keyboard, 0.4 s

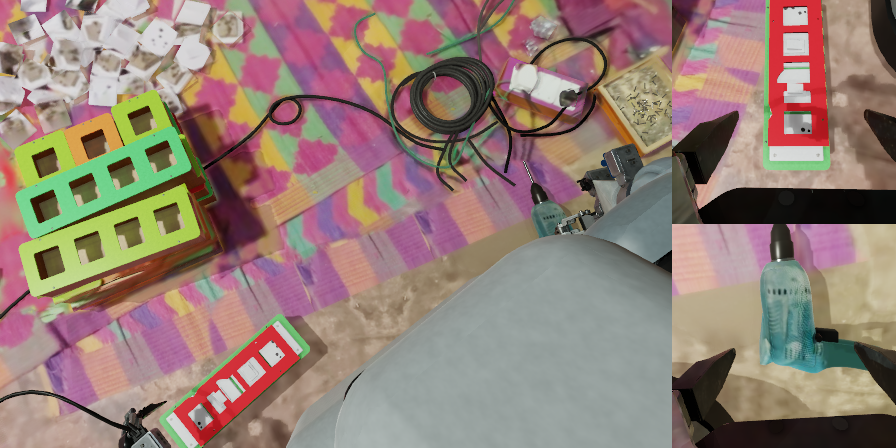R 472 1079 210, -1 100 1, 95 1 30, 101. L -266 1044 -150, 43 82 38, 66 0 -75, 101. Camera 1216, 0 98 20, 100 0 0

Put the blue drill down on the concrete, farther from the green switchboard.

-
